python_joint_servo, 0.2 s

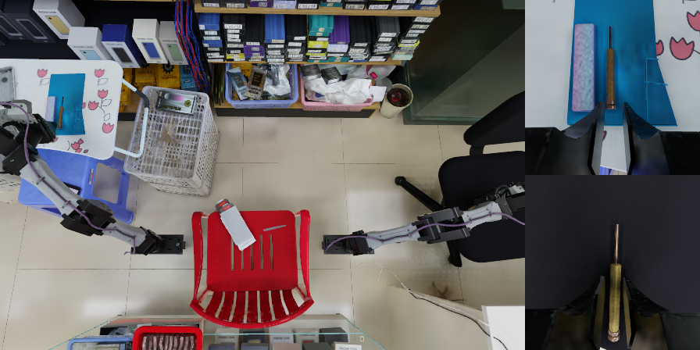R joints -75 128 110 -36 -10 -14, 165 -924 523, 32 -51 -80, -84 -54 1, 19. L joints 48 110 119 -46 39 26, 401 705 741, 88 4 -47, 4 -100 -1, 19. Camera -16 -5 1738, 23 -2 -97, 0 -100 2
right.servo_j([-1.306, 2.238, 1.923, -0.630, -0.180, -0.252])
right.gripper.move(0.019)
left.servo_j([0.843, 1.917, 2.074, -0.807, 0.685, 0.456])
left.gripper.move(0.019)

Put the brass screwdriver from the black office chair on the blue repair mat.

right.servo_j([-1.308, 2.236, 1.932, -0.641, -0.181, -0.254])
right.gripper.move(0.000)
left.gripper.move(0.018)
